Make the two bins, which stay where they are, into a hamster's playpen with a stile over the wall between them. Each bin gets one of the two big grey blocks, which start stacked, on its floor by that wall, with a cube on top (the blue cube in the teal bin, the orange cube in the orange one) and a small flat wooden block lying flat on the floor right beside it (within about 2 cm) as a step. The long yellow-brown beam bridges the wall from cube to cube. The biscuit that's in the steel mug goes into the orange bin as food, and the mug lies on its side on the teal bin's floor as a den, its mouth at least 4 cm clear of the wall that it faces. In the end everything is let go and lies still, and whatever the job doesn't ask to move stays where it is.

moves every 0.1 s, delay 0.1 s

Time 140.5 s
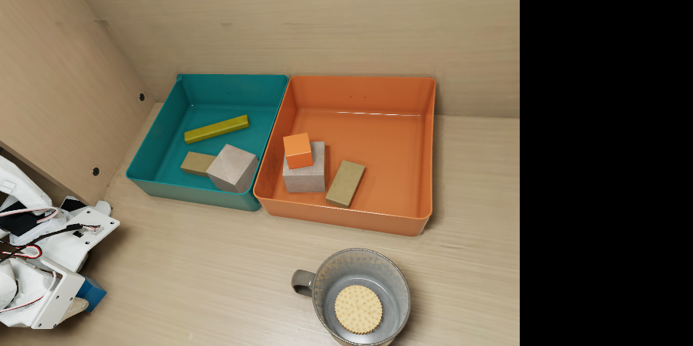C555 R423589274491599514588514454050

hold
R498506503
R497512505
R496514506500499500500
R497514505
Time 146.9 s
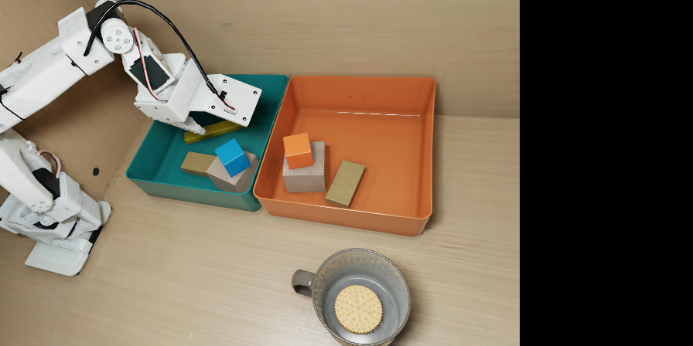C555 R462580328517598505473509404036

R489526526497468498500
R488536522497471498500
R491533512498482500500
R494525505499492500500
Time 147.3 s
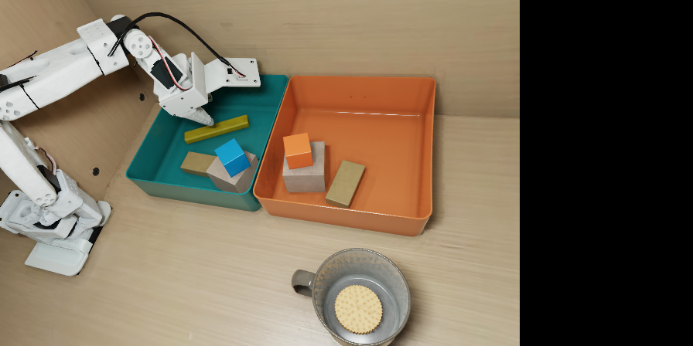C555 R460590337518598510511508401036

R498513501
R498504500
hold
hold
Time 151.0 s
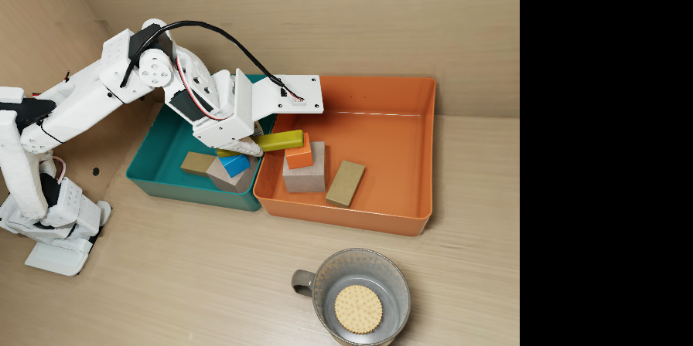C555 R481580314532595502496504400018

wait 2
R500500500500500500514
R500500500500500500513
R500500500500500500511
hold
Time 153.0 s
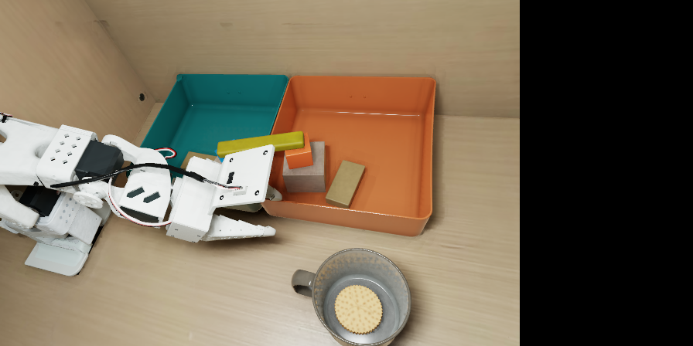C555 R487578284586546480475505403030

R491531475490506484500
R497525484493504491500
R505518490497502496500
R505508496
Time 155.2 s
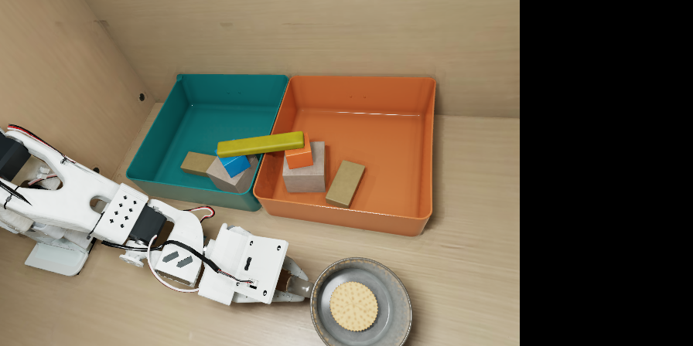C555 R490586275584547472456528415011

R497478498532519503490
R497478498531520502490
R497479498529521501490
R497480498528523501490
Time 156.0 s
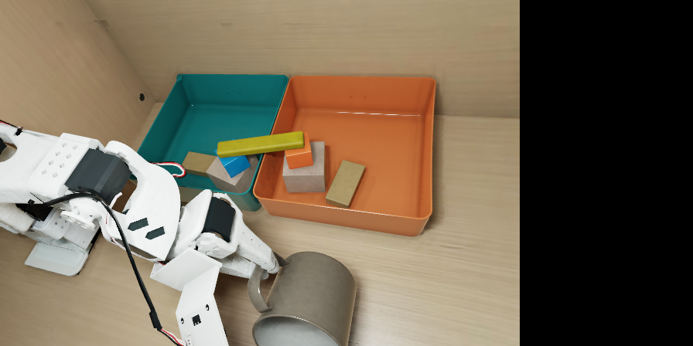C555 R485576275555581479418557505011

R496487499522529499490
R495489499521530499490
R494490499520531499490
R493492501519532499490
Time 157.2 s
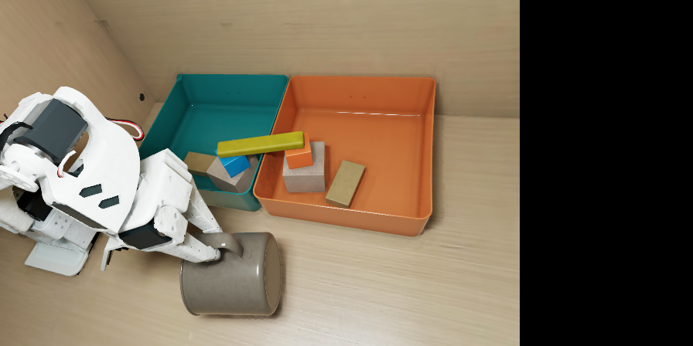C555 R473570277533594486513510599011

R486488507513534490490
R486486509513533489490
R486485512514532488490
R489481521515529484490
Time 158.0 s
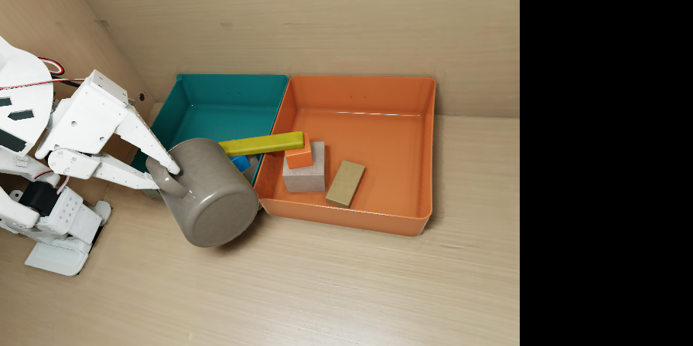C555 R465559293551586492574461555011

R529481550509488484490
R536494544508490490490
R539503538506493494490
R531506525503496496490
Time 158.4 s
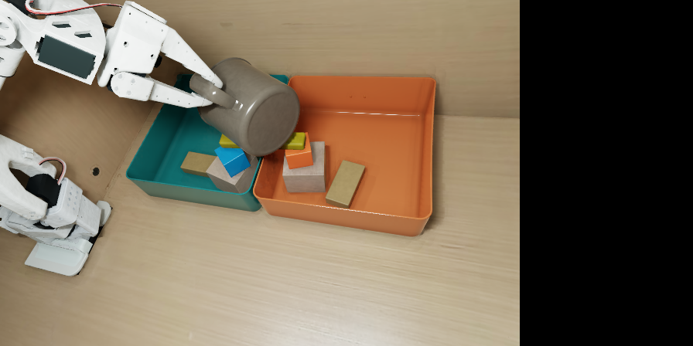C555 R479558313562578509559446559011

R523504516502497496490
R513499506502499496490
R505497503501500497490
R501496502
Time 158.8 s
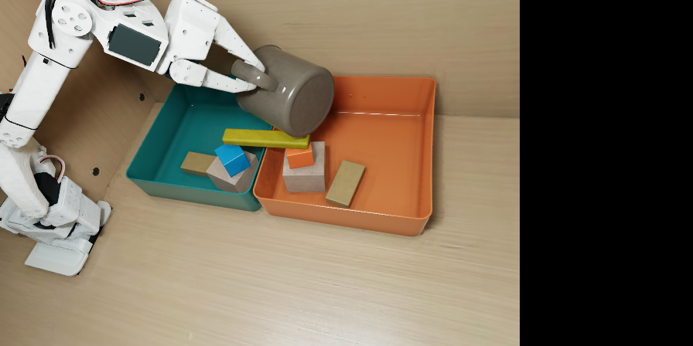C555 R485560316563577512556444561011

R501496502501500497490
R501496502501500497490
R501495502501500497490
R501496502
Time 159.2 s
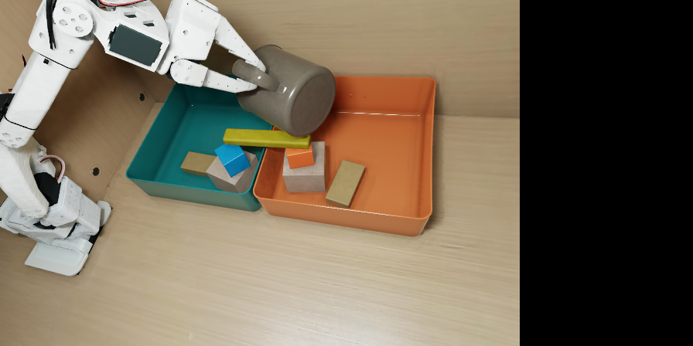C555 R485560317564576512556444561011

R501497501
R500498501
hold
hold
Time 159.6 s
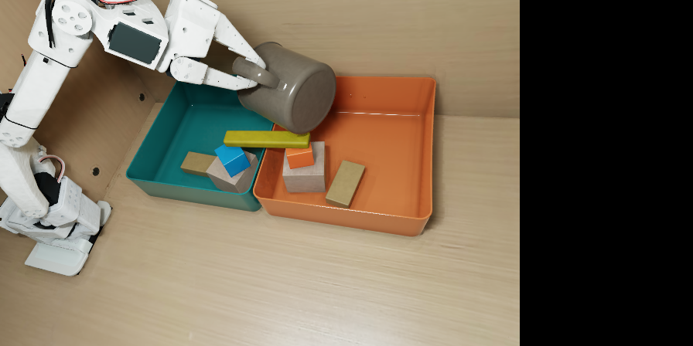C555 R485559317564576512555443561011

hold
hold
hold
hold
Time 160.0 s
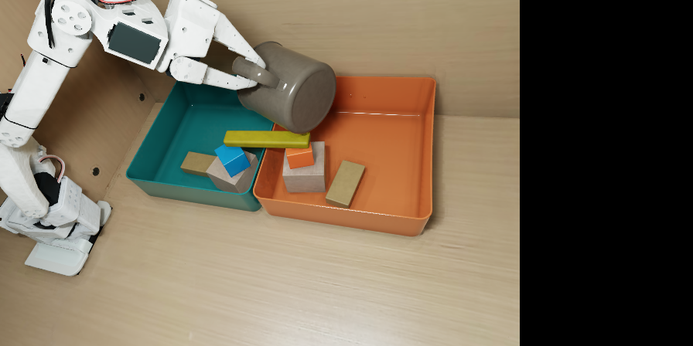C555 R485559317565575512555443561011

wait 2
R508498500500500495490
R516495500500499489490
R522501499501501490490
R525509497503504494490
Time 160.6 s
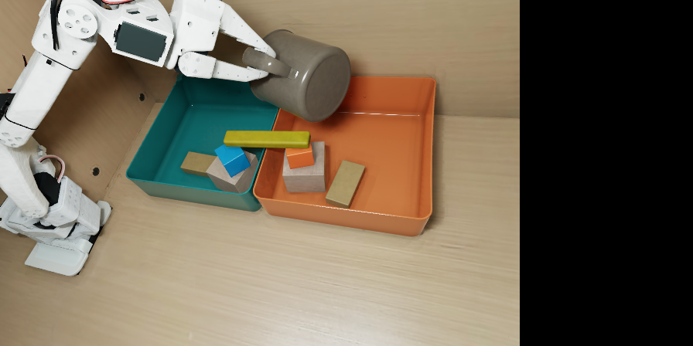C555 R490558318573567515548435559011

R526514495502504496490
R525515493500503495490
R520519495495498493490
R515522497490493490490
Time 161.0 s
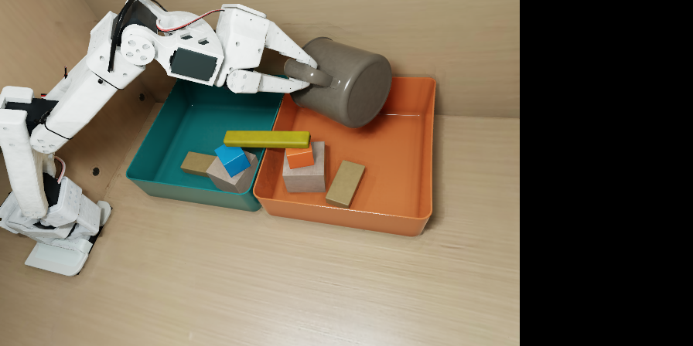C555 R499564317578562514544431557011

R505519501481486489490
R498512506474481487490
R496504508477483489490
R496501508481486493490
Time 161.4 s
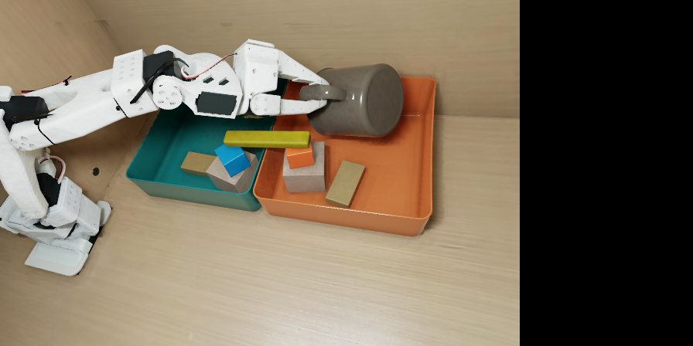C555 R501571318584552517517447583011

R498499504489492496490
R500499501497498498490
hold
hold
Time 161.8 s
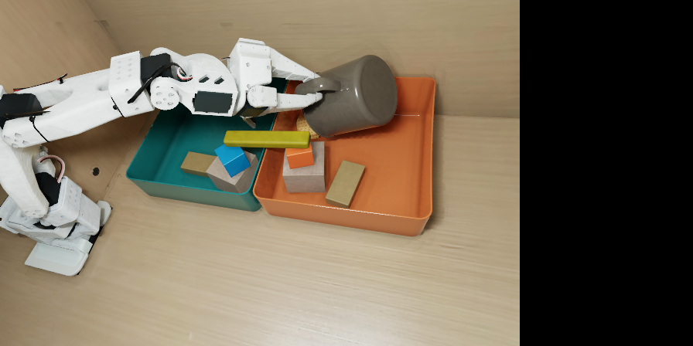C555 R500570319585550518509453588011

hold
hold
R505491497500501500490
R511481495500503499490
R507471494501503499490
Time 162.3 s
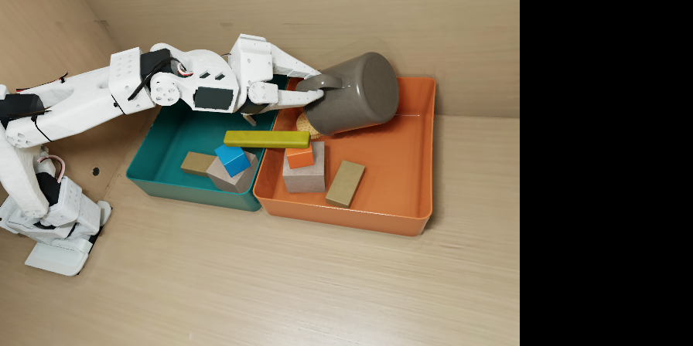C555 R501568320585550518509453588011

R500466492502503500490
R483472497501501505490
R468480502500499509490
R459488509500497513490
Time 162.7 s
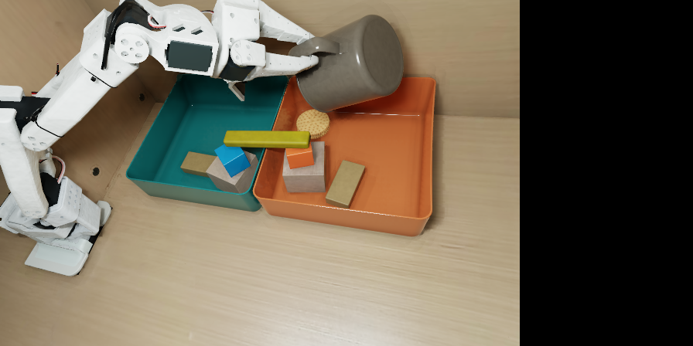C555 R496555318582555516513455588011

R457494516501495515490
R457492516503495511490
R457487513505496507490
R458488511505496507490
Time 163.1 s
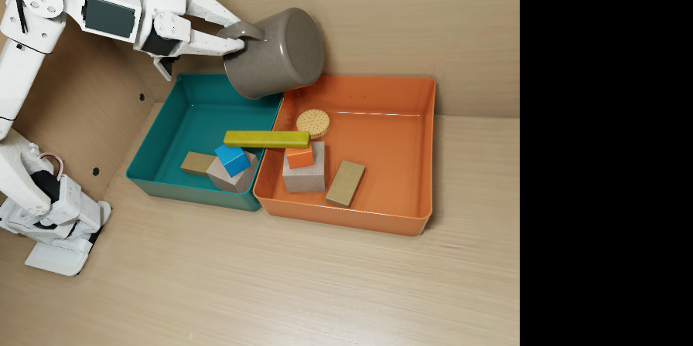C555 R481551324572566523514454588011

R461492511505496507490
R475507510501497511490
R486519509498498513490
R499536507493499517490
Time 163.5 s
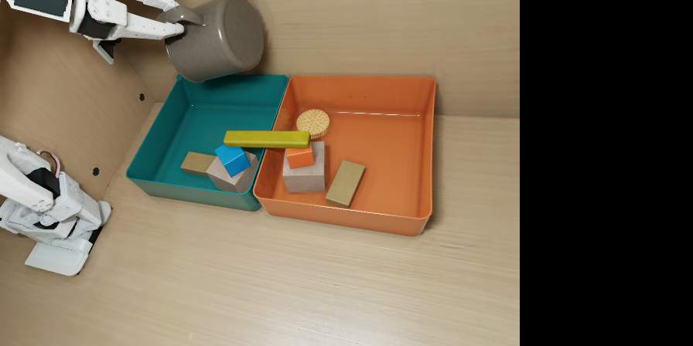C555 R468550329563572530514452587011

R506546507489498519490
R508548504487496517490
R507547503486493515490
R505539501488493512490
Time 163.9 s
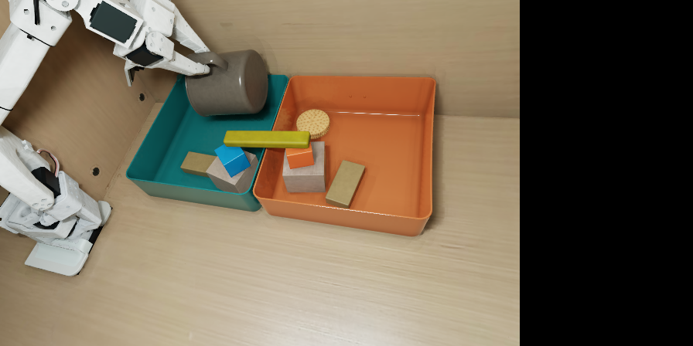C555 R469566331545587521519468593011

R502530499491494510490
R500520499495496505490
R500516499498499503490
R499510499
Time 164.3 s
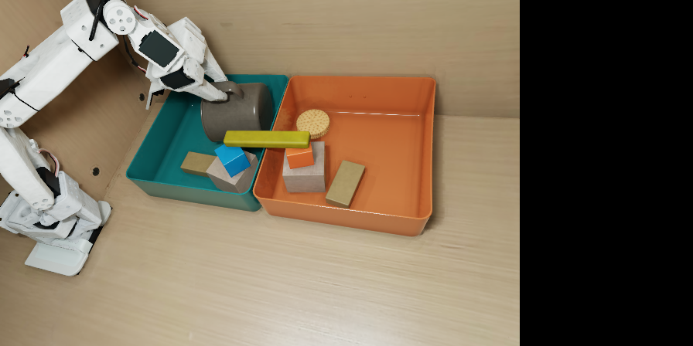C555 R470576331534593515516479596011

R499503499
R499503499
R499503499
R499503499
R499503499
R499502499
R499502499
hold
R500501500500500500518
R500500500500500500518
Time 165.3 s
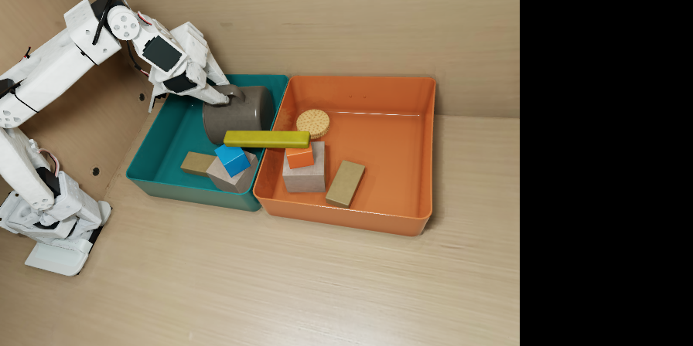C555 R470577331535593515515478596012

R500500500500500500515
hold
hold
hold
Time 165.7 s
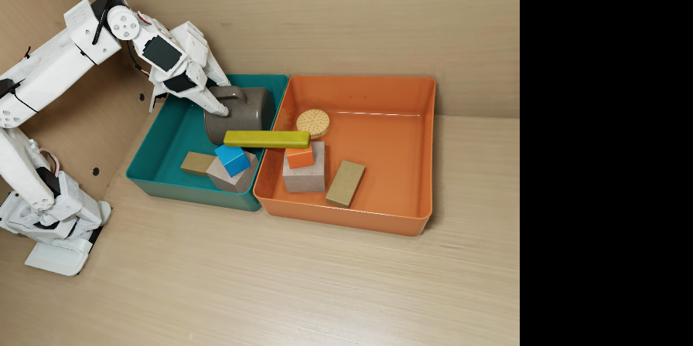C555 R471577331535592515515478596028

hold
R500492502
R500484504500499500500
R503483499500499498500
R504487492
R510496477496502500506
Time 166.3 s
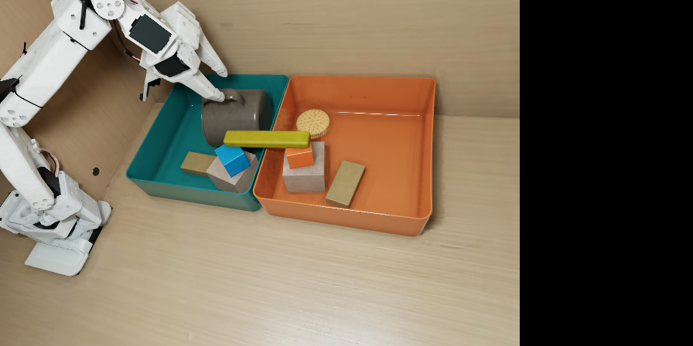C555 R471571331537591516512478597028

R517500467495504499506
R521507465494504500505
R523512469494502501500
R517516479496502502500
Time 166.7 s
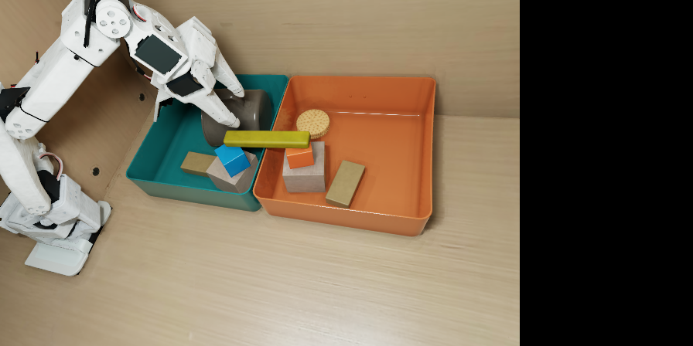C555 R478571320540591509514484598034

R509517489498501502500
R504510496
R500506497
R500502498
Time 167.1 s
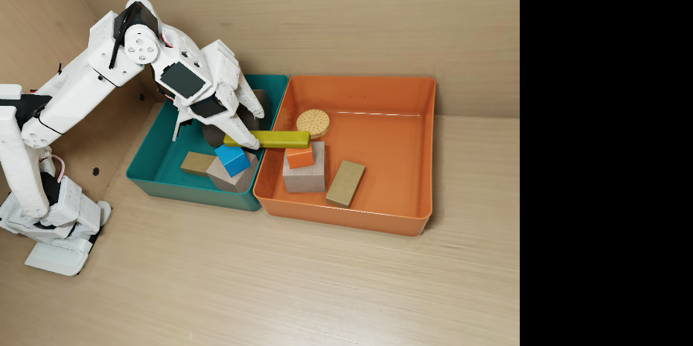C555 R482575316539592506515487598034

R500502498
hold
R500501498
hold
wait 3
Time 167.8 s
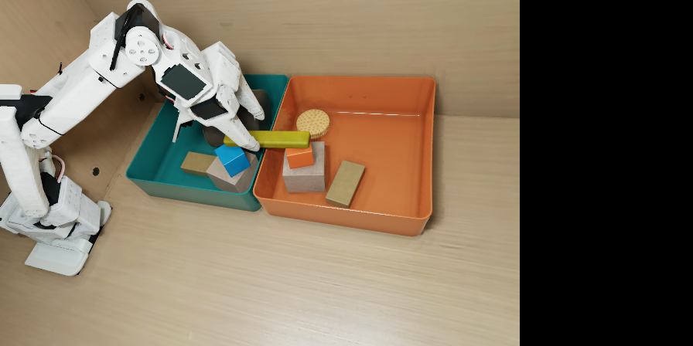C555 R482575316539592506515487598034

R498506501499499504500
R497511502498498508500
R498512502498498507500
R499509502499499504500
R499505502499499503466
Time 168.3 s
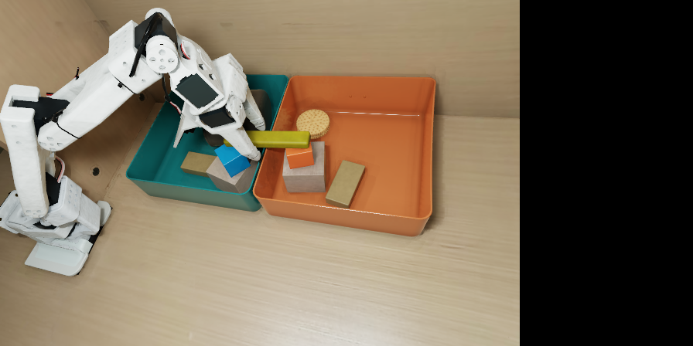C555 R481580315531595504516491598034

R500502501500499501466
R500499501500499500478
R499499501500500500483
R500499502500500500483
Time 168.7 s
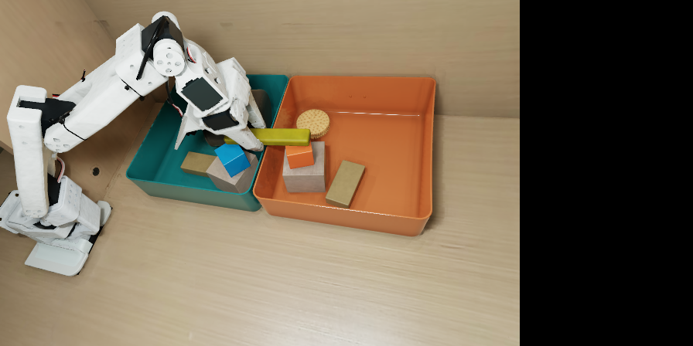C555 R481581315529596503516492598018

R500500501500500500483
R498497498499496499490
R497494495497492498490
R498492492496490498490
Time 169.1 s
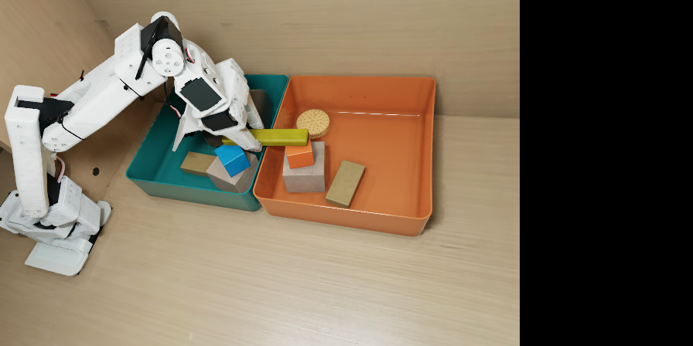C555 R480580315528596503509494599018

R498491491496490499490
R499499493497495500490
R499507497
R500506499
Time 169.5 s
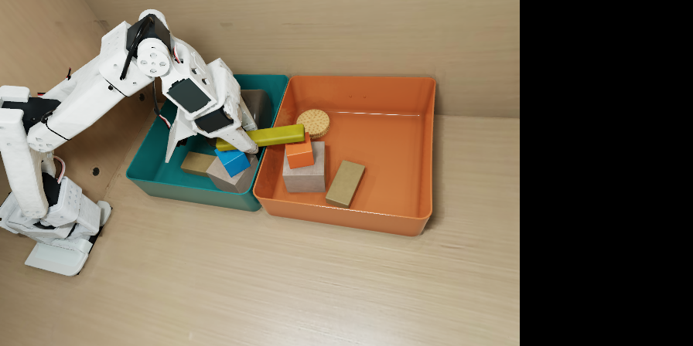C555 R479580313528596502500497600018

hold
hold
hold
R500500499500500500514
R500500499500500500513
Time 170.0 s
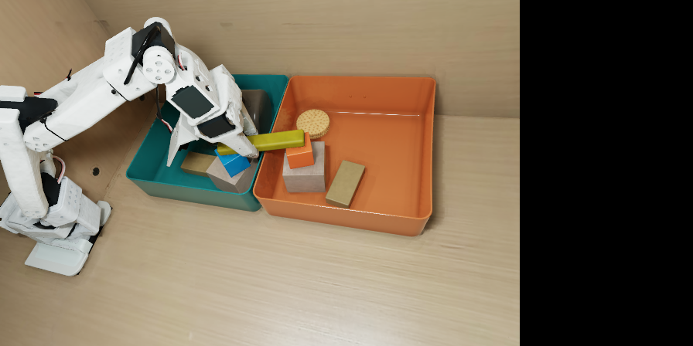C555 R479581313528596502500497600018

R500500499500500500511
hold
hold
hold
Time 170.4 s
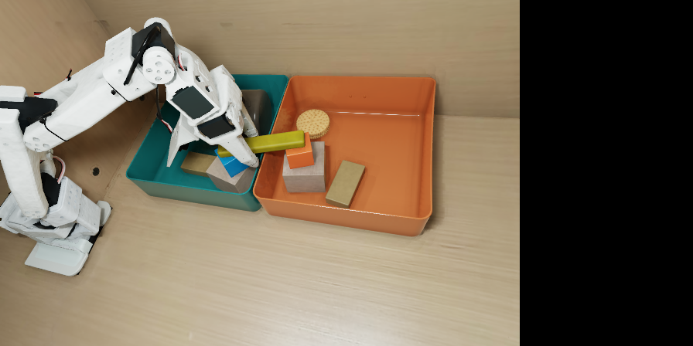C555 R479581312528596502500498600030

hold
R500492502500499498500
R500485504501498497500
R498473498502501491500
R496466490503504485500
R487469474503510485500
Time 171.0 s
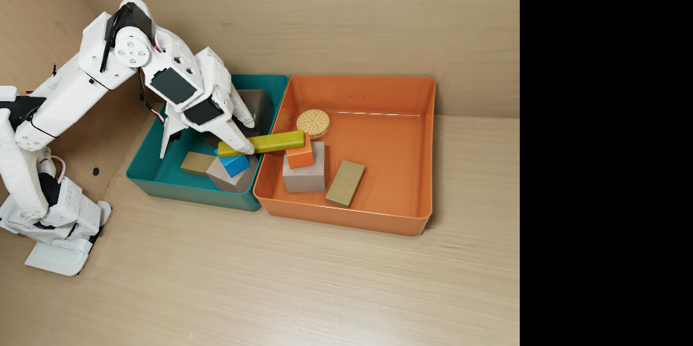C555 R479570311541591504501495600030

R480478461502515488500
R476489457501518493500
R475495456500520496500
R481500466500516499500
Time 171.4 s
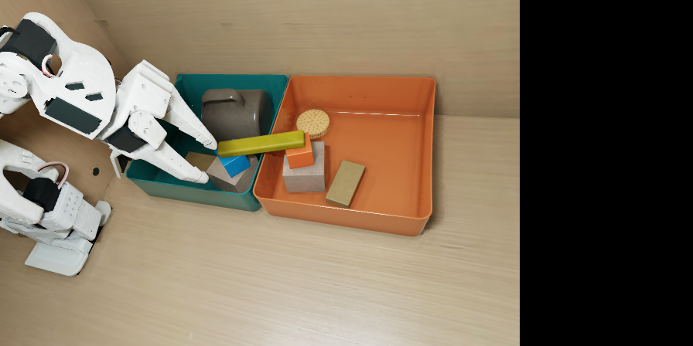C555 R470564294551586493526492596030

R487502477500512499500
R494502490500506500500
R499500497
R500500500
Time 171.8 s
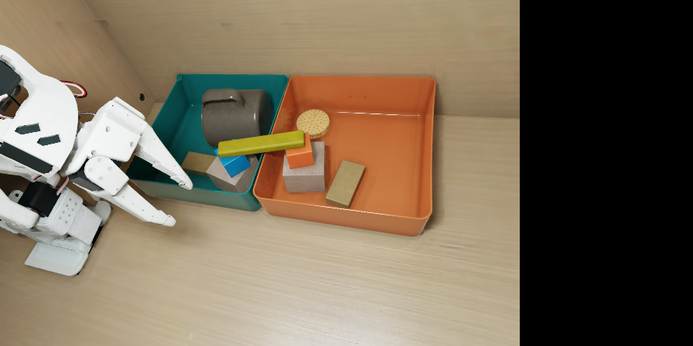C555 R466564288550586488535492593030

hold
hold
hold
hold
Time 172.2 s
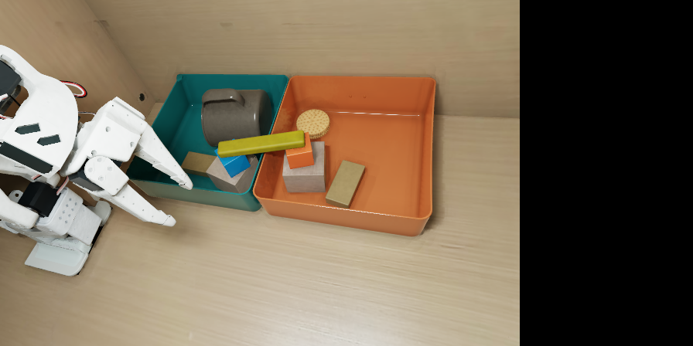C555 R466564288550586488535492593030

hold
hold
hold
hold
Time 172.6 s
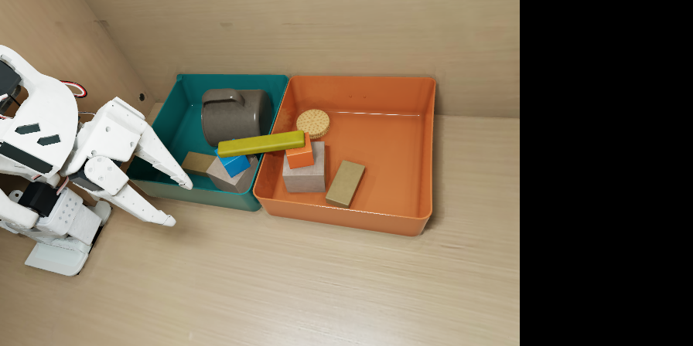C555 R466564288550586488535492593030

hold
hold
hold
hold
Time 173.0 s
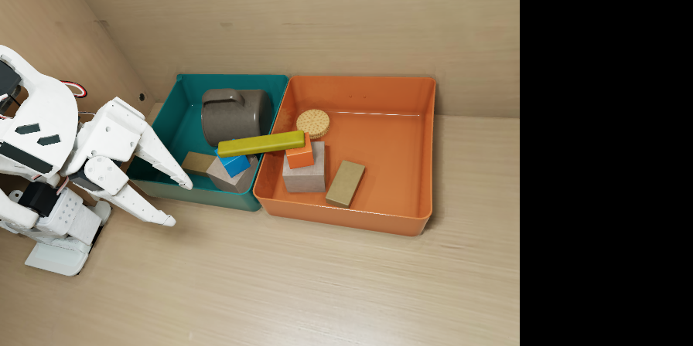C555 R466564288550586488535492593030

done
